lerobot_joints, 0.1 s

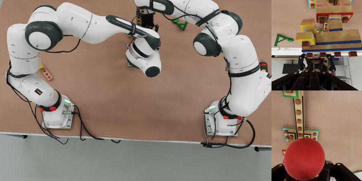R joints 47 46 -8 -66 21 85 27, 419 -44 167, -48 -9 -87, 18 -98 0, 50. L joints -34 30 -48 -110 92 102 53, 374 -48 243, 88 3 -47, -3 100 1, 0. Camera -307 -3 1138, 36 2 -93, 5 -100 -1
{"right_j1.pos": 47.1, "right_j2.pos": 45.5, "right_j3.pos": -8.4, "right_j4.pos": -66.5, "right_j5.pos": 21.3, "right_j6.pos": 85.4, "right_j7.pos": 26.8, "right_grip.pos": 56, "left_j1.pos": -33.8, "left_j2.pos": 30.1, "left_j3.pos": -47.8, "left_j4.pos": -110.4, "left_j5.pos": 92.2, "left_j6.pos": 101.6, "left_j7.pos": 53.5, "left_grip.pos": 0}

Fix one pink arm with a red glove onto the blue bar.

{"right_j1.pos": 47.1, "right_j2.pos": 45.4, "right_j3.pos": -8.5, "right_j4.pos": -65.7, "right_j5.pos": 21.1, "right_j6.pos": 84.4, "right_j7.pos": 27.0, "right_grip.pos": 56, "left_j1.pos": -33.8, "left_j2.pos": 29.4, "left_j3.pos": -48.3, "left_j4.pos": -110.6, "left_j5.pos": 91.5, "left_j6.pos": 101.3, "left_j7.pos": 53.4, "left_grip.pos": 45}
